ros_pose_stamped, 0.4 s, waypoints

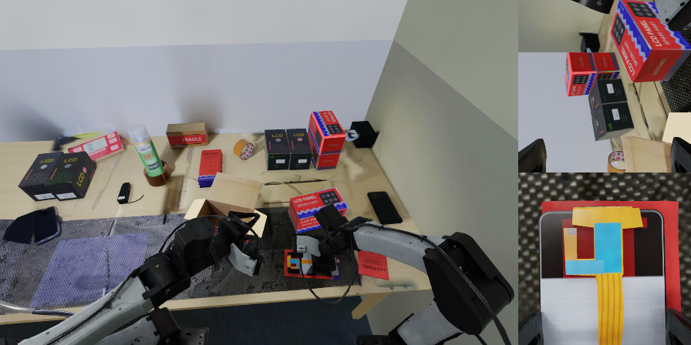R 230 -95 29, 0 42 -91, 100 -1 -1, 74. L 221 83 248, 66 -68 -32, -29 16 -94, 74. Camera -106 49 810, 68 3 -73, 4 -100 -1
right_pose: {position: {x: 0.2301, y: -0.0952, z: 0.0295}, orientation: {x: -0.696, y: -0.685, z: -0.152, w: 0.154}}
right_gripper: {position: 0.0736}
left_pose: {position: {x: 0.2213, y: 0.0827, z: 0.2475}, orientation: {x: -0.340, y: 0.738, z: -0.551, w: 0.192}}
left_gripper: {position: 0.0743}

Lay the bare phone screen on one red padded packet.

right_pose: {position: {x: 0.2300, y: -0.0923, z: 0.0269}, orientation: {x: -0.705, y: -0.676, z: -0.152, w: 0.152}}
right_gripper: {position: 0.0620}
left_pose: {position: {x: 0.2213, y: 0.0827, z: 0.2474}, orientation: {x: -0.339, y: 0.738, z: -0.550, w: 0.192}}
left_gripper: {position: 0.0746}
